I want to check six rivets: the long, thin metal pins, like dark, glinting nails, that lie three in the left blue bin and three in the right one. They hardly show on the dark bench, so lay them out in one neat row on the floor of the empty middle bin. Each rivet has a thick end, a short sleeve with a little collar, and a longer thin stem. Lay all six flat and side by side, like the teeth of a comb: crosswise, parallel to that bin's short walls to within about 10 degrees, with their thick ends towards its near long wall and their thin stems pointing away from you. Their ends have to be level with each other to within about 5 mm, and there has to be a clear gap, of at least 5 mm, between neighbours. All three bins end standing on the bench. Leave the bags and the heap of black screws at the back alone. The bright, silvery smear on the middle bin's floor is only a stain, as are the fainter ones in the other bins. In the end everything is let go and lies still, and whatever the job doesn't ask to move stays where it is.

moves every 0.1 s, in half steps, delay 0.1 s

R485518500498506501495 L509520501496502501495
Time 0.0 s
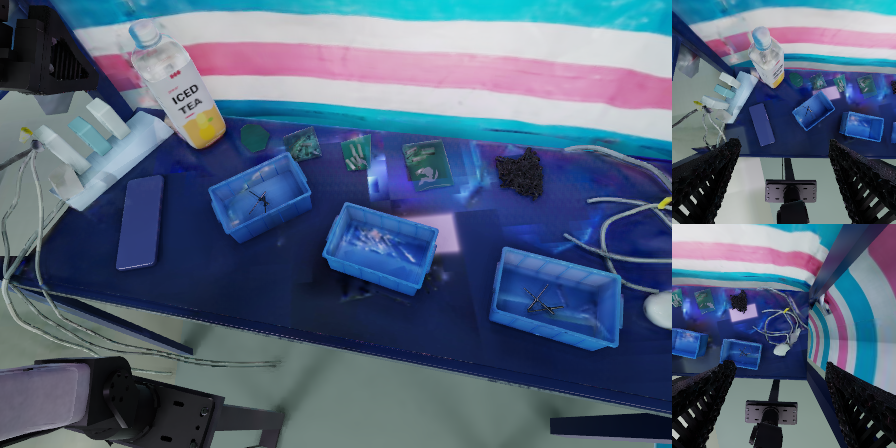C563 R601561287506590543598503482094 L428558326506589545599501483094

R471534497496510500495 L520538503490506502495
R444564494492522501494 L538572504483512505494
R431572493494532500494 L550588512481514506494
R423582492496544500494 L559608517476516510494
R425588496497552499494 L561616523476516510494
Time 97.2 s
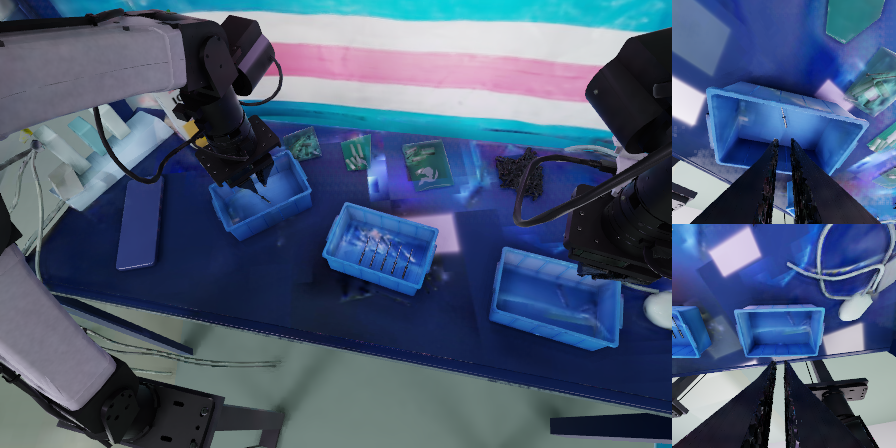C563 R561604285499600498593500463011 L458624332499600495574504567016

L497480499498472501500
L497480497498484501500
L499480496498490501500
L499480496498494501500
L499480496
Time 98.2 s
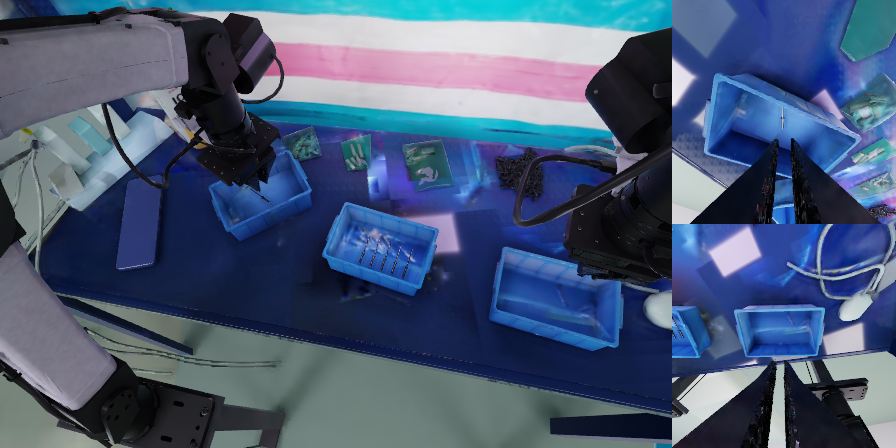C563 R561604285499600498593500463011 L458624332500600495562504579016

L497486493
L497488493
L497490493
L498490494
L498490494
L498490494
L498490494
L498490494
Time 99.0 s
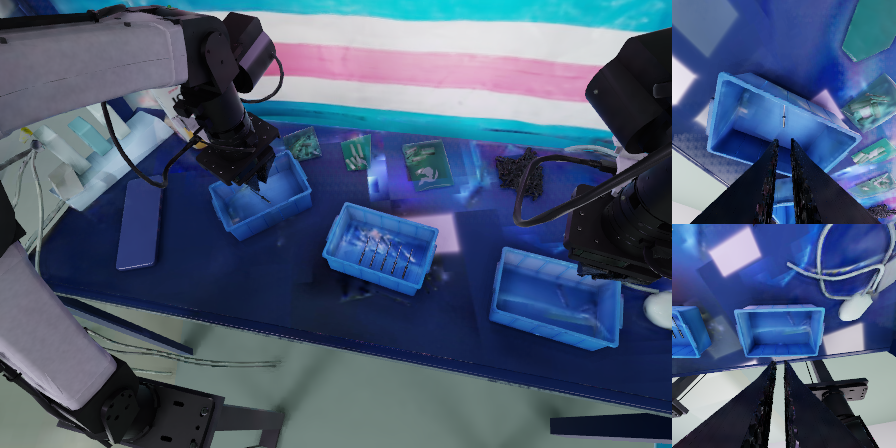C563 R561604285499600498593500463011 L458623332499600495561505579016

L497490497
L497490499
L500492500
L500494500
L500494500
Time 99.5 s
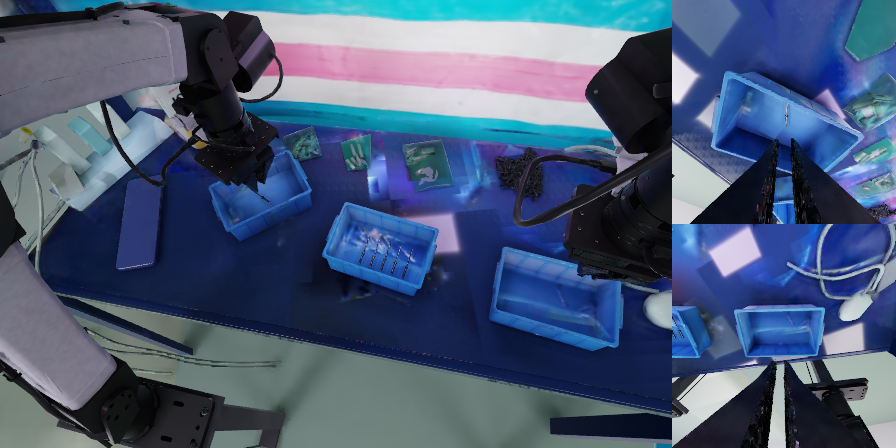C563 R561604285499600498593500463011 L458623331499600493561506579016

L499514503
L499530503502502499500
L500534504
L501544504
L501548508502504499500
L501548508
L501540508
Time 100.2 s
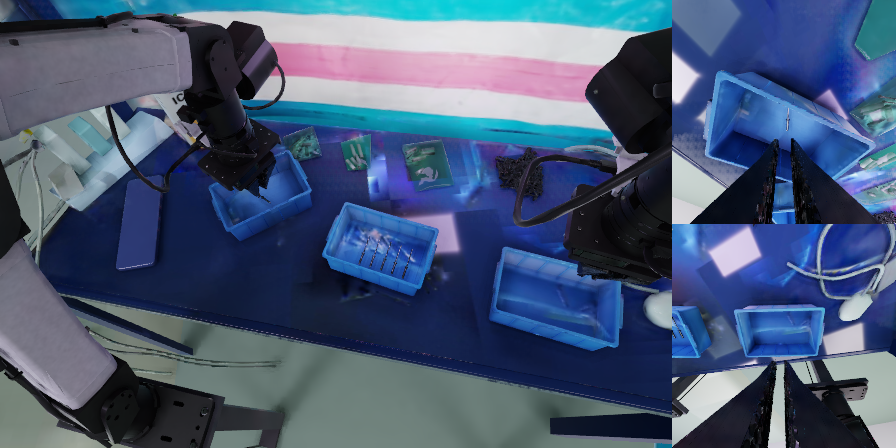C563 R561604285499600498593500463011 L458626331498600493561507579016

L501536508
L501534508504504499500
L500536506
L500536504
L500534504
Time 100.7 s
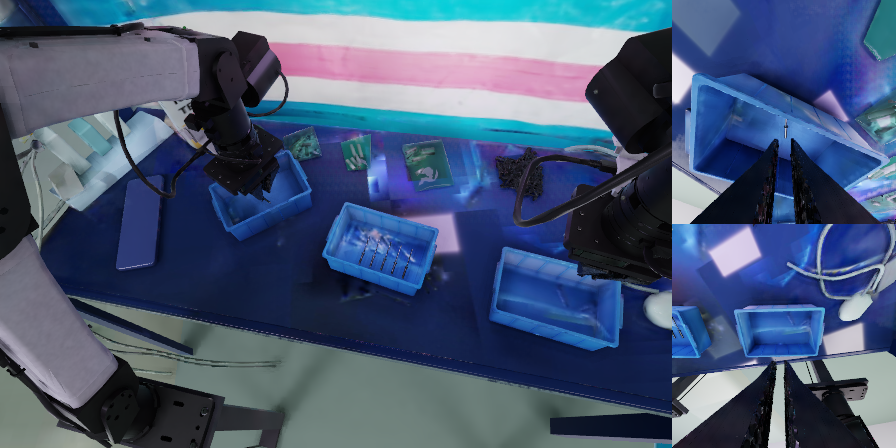C563 R561604285499600498593500463011 L458629331499600493561506579016

L497530503
L497528503
L497524503
L500522504
L499522503
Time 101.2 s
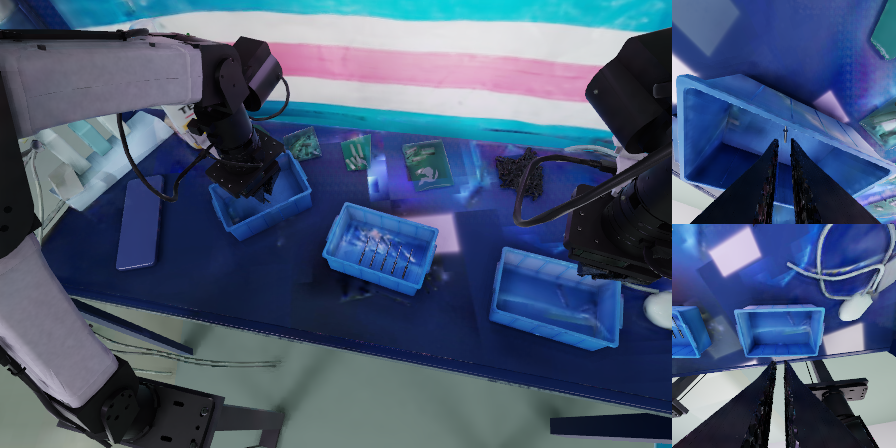C563 R561604285499600498593500463011 L458631331499600493561506579016

L497522503
L497522503
L497520503
L497520503
L497520503
L497520503
L497520503
L497520503
L496518501
L496512501
L499504503
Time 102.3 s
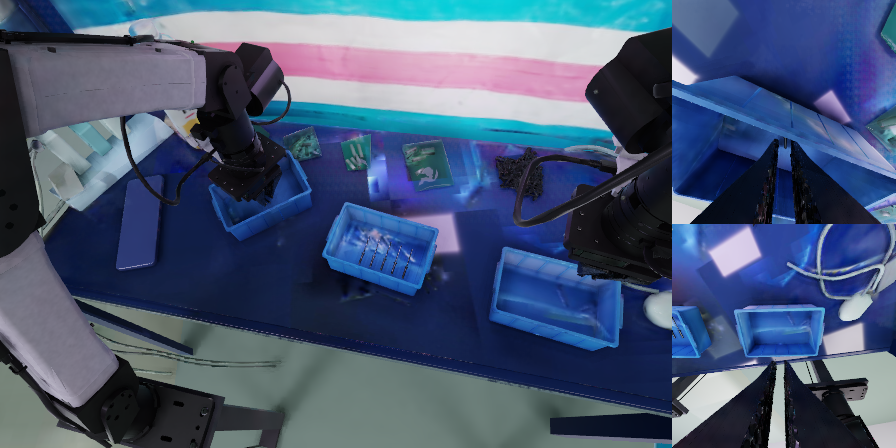C563 R561604285499600498593500463011 L458633331499600493562506578016

L500502504
L497500503
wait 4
L498506501500500500495
L498512501500500500495
L500512500500500500495
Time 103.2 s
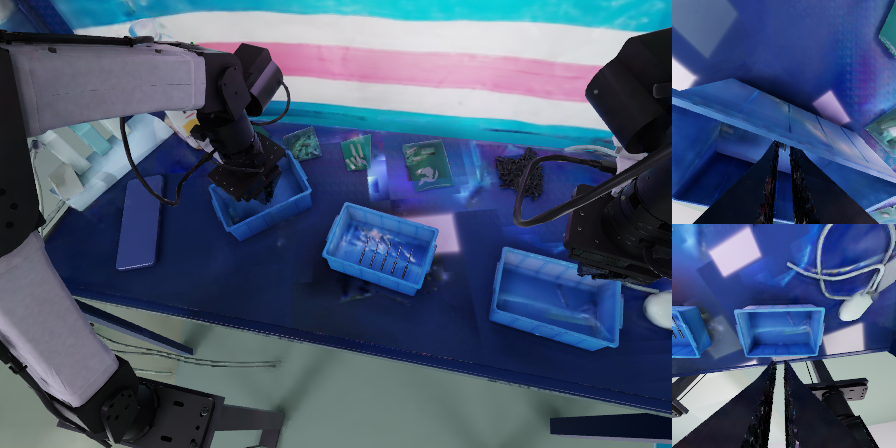C563 R561604285499600498593500463011 L458634332499600494563505578013

L499508498500500500495
L499508496498500501495
L499508496498500501495
L499508496
L499508496
